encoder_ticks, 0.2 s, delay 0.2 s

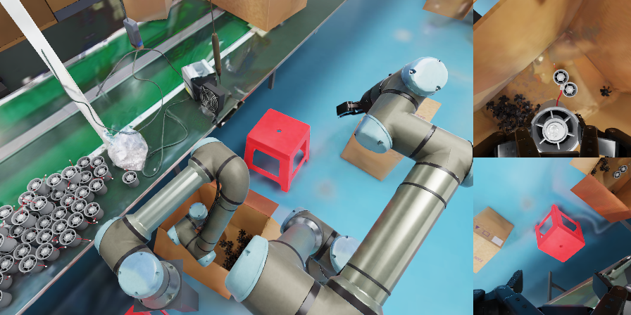R joints 45 -128 111 -96 -72 -40, 372 -366 1150, 48 -3 -88, 1 100 -3, 88. L joints 41 -6 132 -217 -90 28, 287 175 360, 0 0 -100, 97 24 0, 52. Camera -157 32 1779, 54 -3 -84, -8 -100 -1
2559,594,3311,951,1233,1591,88,2514,1980,3554,-419,1019,2364,52

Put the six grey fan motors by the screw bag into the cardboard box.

2559,594,3311,951,1233,1591,88,2514,1989,3548,-421,1019,2364,38
